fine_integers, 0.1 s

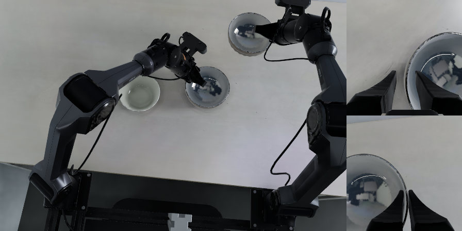R 488 -269 150, 47 12 -88, -1 -99 -14, 6. L 383 -37 59, 19 -37 -91, -65 -75 17, 29. Camera -41 -6 938, 30 2 -95, 8 -100 0
48772,-26904,15007,-29197,669,-7250,649,38261,-3694,5894,26541,-9395,4449,2861

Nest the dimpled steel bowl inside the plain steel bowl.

45349,-22991,15683,-28714,-1352,-7361,0,37684,-1746,9342,26586,-9152,4549,3726
